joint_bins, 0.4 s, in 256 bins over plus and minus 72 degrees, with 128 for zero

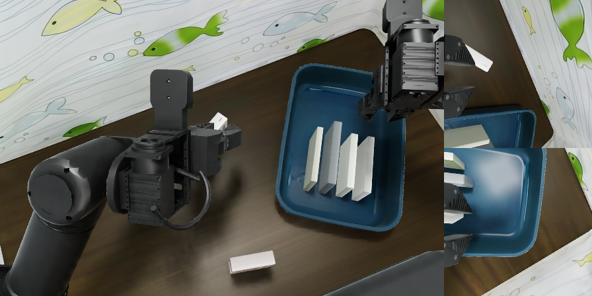R joints -68 -82 76 -133 -155 9 -90, 337 -342 132, 8 -25 -97, -47 -86 18, 31. L joints -38 26 -36 -120 130 63 86, 396 -35 176, 40 -44 -80, -51 -83 21, 30. Camera 159 55 766, 33 -13 -94, -36 -93 0

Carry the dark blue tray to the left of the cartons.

129 120 128 126 123 125 133 72 104 122 99 142 140 110 133 70
